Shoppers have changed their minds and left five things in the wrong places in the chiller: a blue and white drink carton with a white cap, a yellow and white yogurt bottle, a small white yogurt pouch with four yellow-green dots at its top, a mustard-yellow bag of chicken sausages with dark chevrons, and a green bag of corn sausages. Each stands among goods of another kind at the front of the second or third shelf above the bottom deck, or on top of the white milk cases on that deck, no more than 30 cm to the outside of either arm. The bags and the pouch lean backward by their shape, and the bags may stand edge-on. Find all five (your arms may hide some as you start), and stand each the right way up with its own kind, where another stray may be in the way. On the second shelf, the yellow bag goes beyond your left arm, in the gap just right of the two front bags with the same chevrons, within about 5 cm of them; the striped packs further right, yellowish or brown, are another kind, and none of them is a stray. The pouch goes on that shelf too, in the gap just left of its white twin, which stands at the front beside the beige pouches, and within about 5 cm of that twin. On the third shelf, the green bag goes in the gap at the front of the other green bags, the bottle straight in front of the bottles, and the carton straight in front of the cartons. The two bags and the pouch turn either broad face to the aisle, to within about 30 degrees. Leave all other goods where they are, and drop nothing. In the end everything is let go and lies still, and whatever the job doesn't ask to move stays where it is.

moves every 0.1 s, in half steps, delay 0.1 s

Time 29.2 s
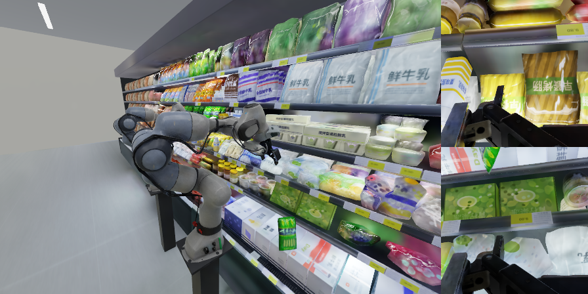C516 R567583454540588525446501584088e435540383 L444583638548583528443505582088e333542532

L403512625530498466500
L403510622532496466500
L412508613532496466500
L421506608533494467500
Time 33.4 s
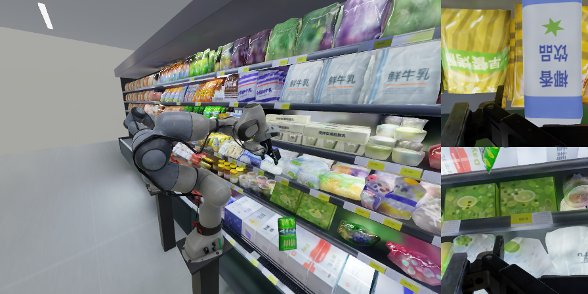C516 R567583454540588525446501584088e435540383 L433592693562532571425500566072e329535578

L503500501500500500460
L500500500500500500460
L499500498500500500460
L499500498500502500460
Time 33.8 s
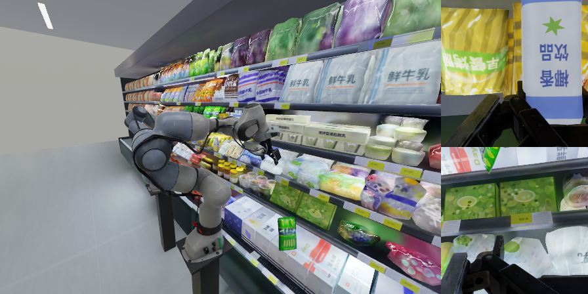C516 R567583454540588525446501584088e435540383 L433592693561533572424500565050e331533578

L499500498500502500460
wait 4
L501488497
L501476497
L498464496
L496452497
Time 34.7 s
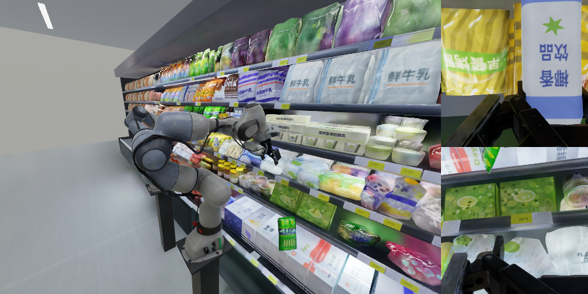C516 R567583454540588525446501584088e435540383 L434591693562534571425500566050e331533577

L496454500
L496460502503498494490
L497470504503498494490
L499474503501498493490
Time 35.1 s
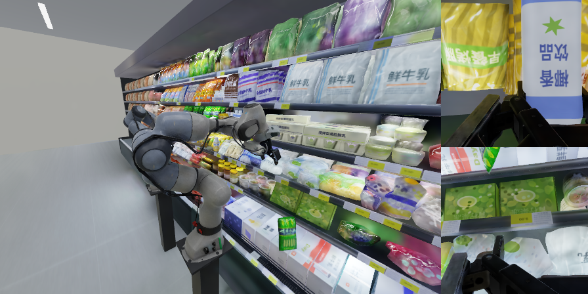C516 R567583454540588525446501584088e435540383 L433589692562535571425498566049e332532574

L501474502501498493490
L501474502501498493490
L501476502502498495490
L498482501
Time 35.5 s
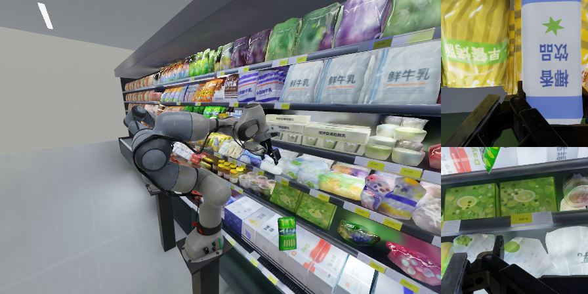C516 R567583454540588525446501584088e435540383 L434587693562534571425500566049e332532573

L497488499
L497494499
hold
hold
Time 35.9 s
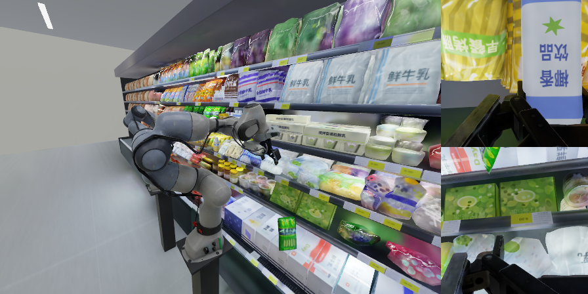C516 R567583454540588525446501584088e435540383 L433586693561533572424500565049e332532573

hold
L501504497
L501504497
L501504497
L501504497
L501504497
L501504497
L492504484499504503490
L481504472497506504490
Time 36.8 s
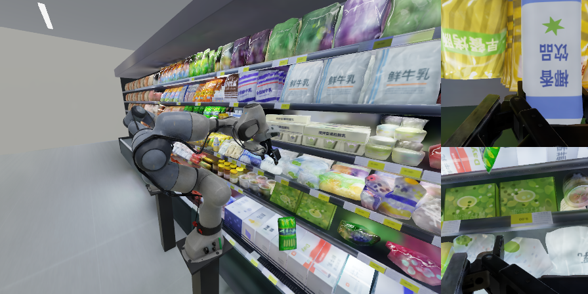C516 R567583454540588525446501584088e435540383 L433586693562533572424500565049e331533571

L477504460491512509490
L473500453487518514490
L479494450484522517490
L484492452482526518490
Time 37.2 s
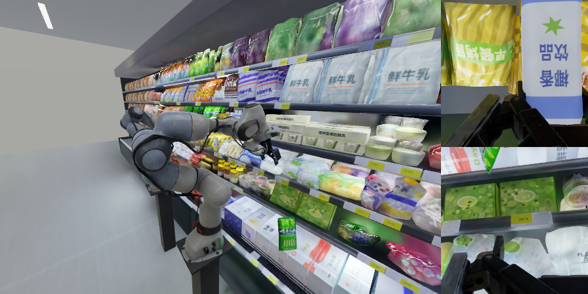C516 R567583454540588525446501584088e435540383 L431587688564540566428502569049e329534564

L489490449482526518490
L491490448481524519490
L490486433480520517490
L485484420480516517490
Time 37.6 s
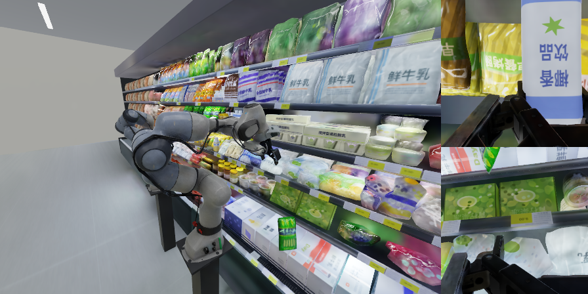C516 R567583454540588525446501584088e435540383 L430587679568552552437505578049e327539551

L484480413480508513490
L485478411481502507490
L494474411483498502490
L504474408484496499490
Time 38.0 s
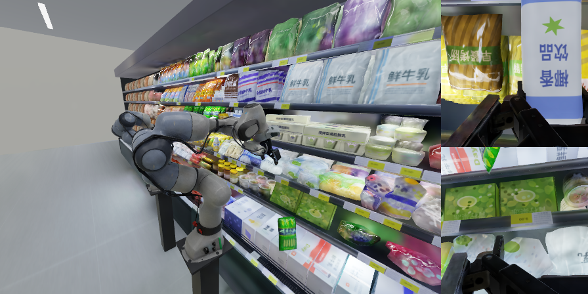C516 R567583454540588525446501584088e435540383 L429582665567561542442508581049e326545538

L522466403485494497490
L534458401484492495490
L551448404486492494490
L560442408487492493490
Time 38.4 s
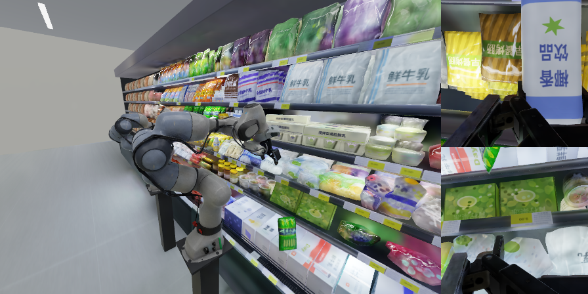C516 R567583454540588525446501584088e435540383 L433576653568562539442512580049e326552529

L569438417487490493490
L576438425487492493490
L583436430488492490490
L585432433487494489490
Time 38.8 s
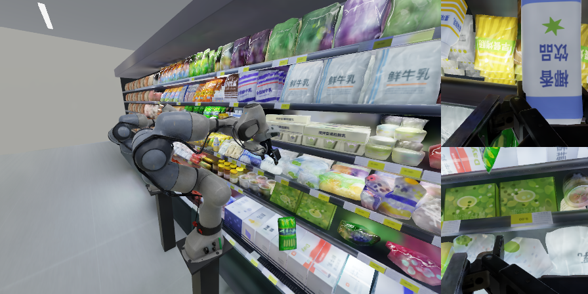C516 R567583454540588525446501584088e435540383 L443566639568561541439516578049e326556524

L591424432486492487490
L597418432487492484490
L601420430486490482490
L603422433486488482490
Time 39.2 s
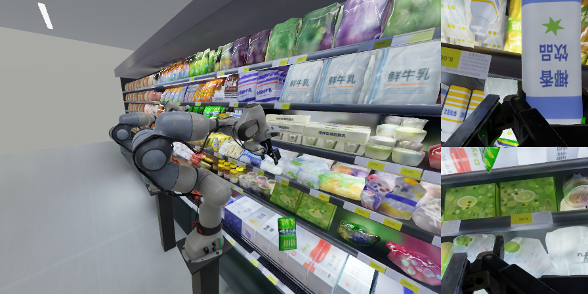C516 R567583454540588525446501584088e435540383 L457553625572556541439523576049e327555524

L605430432484488479490
L608432430482488478490
L609438423480488474490
L612440417479488473490
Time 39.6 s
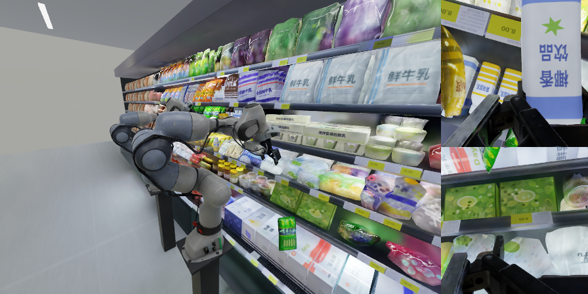C516 R567583454540588525446501584088e435540383 L469543611576549543438533571049e329554523

L613444414481488472490
L611446415483490471490
L612452424487492475490
L609456437491492478490
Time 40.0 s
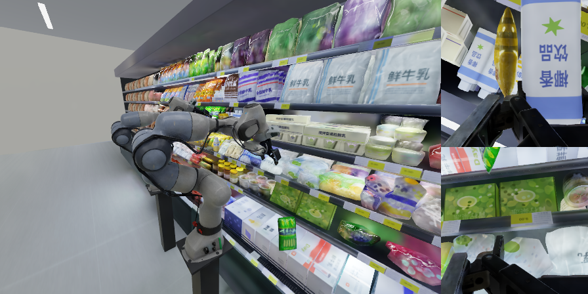C516 R567583454540588525446501584088e435540383 L483535594581540544441545567049e333552520

L609464457500494487490
L611468474505494493490
L613474496514496502490
L616476510522498509490
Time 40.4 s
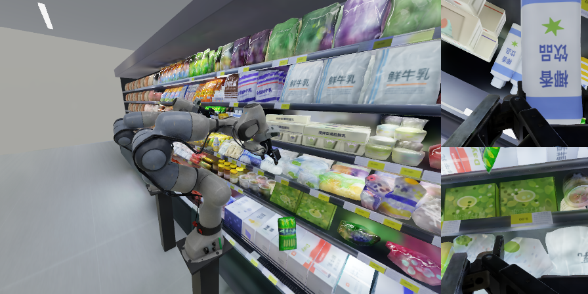C516 R567583454540588525446501584088e435540383 L495531583582533547443542570049e341549515

L620480528529498517490
L622482540535500525490
L620482553537502528490
L618480563537504528490
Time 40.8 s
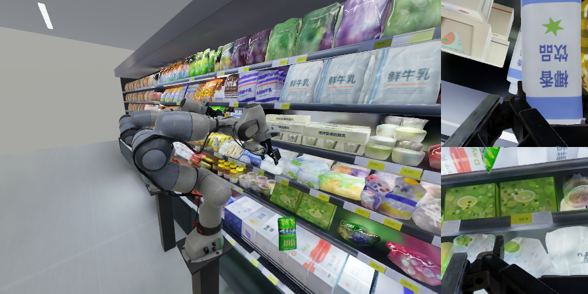C516 R567583454540588525446501584088e435540383 L510531583578531554438522576049e355543512

L607482566530504523490
L595484566522504520490
L577488562514504513490
L563490555507502510490
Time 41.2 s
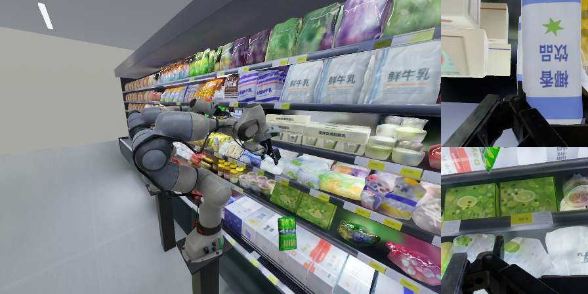C516 R567583454540588525446501584088e435540383 L521532588575532558438504578049e367538512

L550496548505502504490
L539504545
L530510541
L525514539
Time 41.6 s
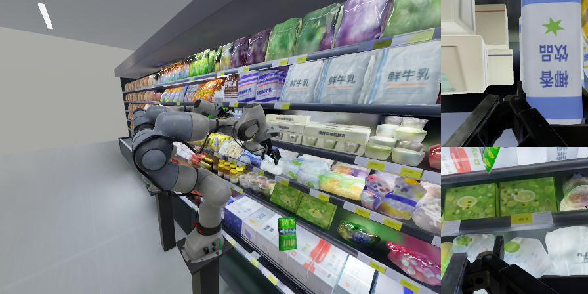C516 R567583454540588525446501584088e435540383 L527535590574532559438499579049e374536513

L518508538
L512504536
L509504536
L509504536
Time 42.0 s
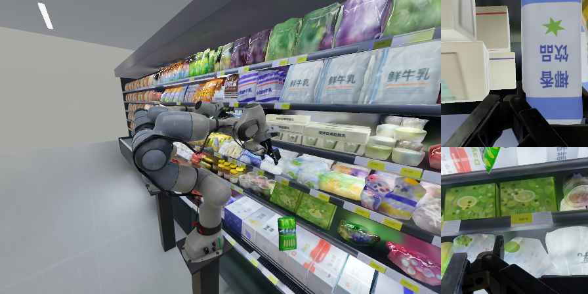C516 R567583454540588525446501584088e435540383 L528535591575531559439498579049e375535513

L509504536
L509504534
L505504527494500501490
L504504516
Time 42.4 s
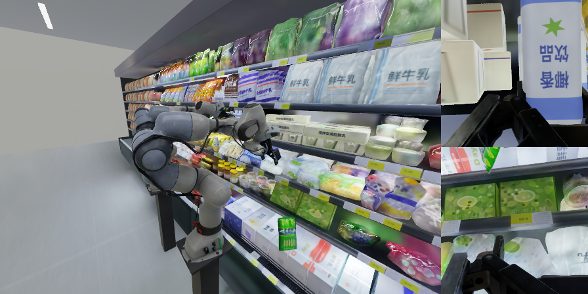C516 R567583454540588525446501584088e435540383 L529535594575531559439499579050e377534515

L502504504
L500504496
L499504494
L498504492
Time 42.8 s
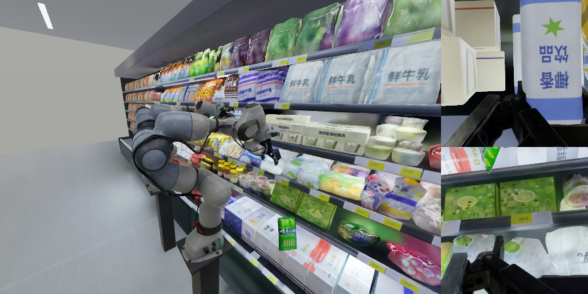C516 R567583454540588525446501584088e435540383 L529535596575532558439499579049e377532517

L498504492
L498504492
L499502494
L499502494
L501502493
L502502495
